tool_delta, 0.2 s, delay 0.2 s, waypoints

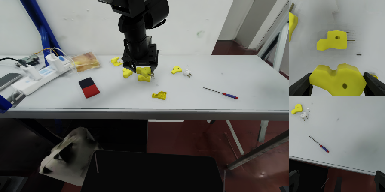R 406 68 266, -14 83 55, 99 7 15, 90. L -7 254 378, 13 95 29, 99 -9 -14, 61. Camera 338, -1 72 69, 100 2 0

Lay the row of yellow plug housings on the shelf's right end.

R516436533527531477500 L510516464456504495490
